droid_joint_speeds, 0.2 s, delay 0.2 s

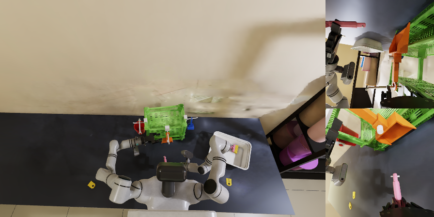R joints 74 82 151 -118 127 -46 29, 219 6 107, 22 73 -65, 0 -67 -74, 15. L joints -20 -99 94 60 52 74 92, 384 68 247, 29 -95 -8, 94 30 -14, 39. Camera -126 14 1422, 54 2 -84, 3 -100 -1

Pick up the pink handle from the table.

[-0.05, 0.01, 0.05, -0.02, 0.08, -0.03, -0.03, 1.00, 0.00, 0.00, 0.00, 0.00, 0.00, 0.00, 0.00, 0.38]
